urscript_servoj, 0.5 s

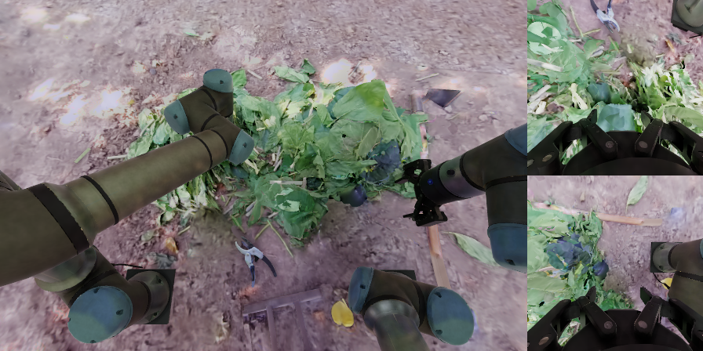R joints 76 -126 125 -90 -90 -104, 269 -341 502, 0 0 -100, -100 0 0, 88. L joints 51 -68 100 -108 -94 -52, 477 174 321, -25 11 -96, -23 96 17, 88. Camera 141 23 1041, 34 0 -94, 0 -100 0
servoj([1.3188, -2.1984, 2.1886, -1.5730, -1.5698, -1.8124]) # right
rq_move(0) # right
servoj([0.8942, -1.1853, 1.7483, -1.8847, -1.6457, -0.9022]) # left
rq_move(0) # left

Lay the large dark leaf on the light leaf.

rq_move(1) # right
servoj([0.8950, -1.1909, 1.7490, -1.8787, -1.6427, -0.9021]) # left
rq_move(151) # left
